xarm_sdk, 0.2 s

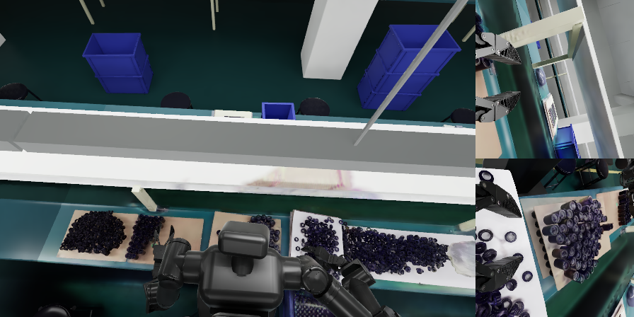R 141 -325 131, 22 64 -73, 94 -35 -2, 70. L 258 430 136, 100 0 0, 0 -97 -26, 51. Camera -102 19 1545, 51 2 -86, 6 -100 1
right.set_servo_cartesian([141.3, -325.2, 131.0, -178.1, -42.8, 68.1])
right.set_gripper_position(566)
left.set_servo_cartesian([257.7, 430.3, 135.9, -90.7, -74.9, -89.5])
left.set_gripper_position(409)

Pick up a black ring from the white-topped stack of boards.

right.set_servo_cartesian([139.4, -325.2, 125.4, -177.8, -42.5, 68.2])
right.set_gripper_position(563)
left.set_servo_cartesian([257.8, 430.5, 135.9, -90.5, -74.9, -89.6])
left.set_gripper_position(405)
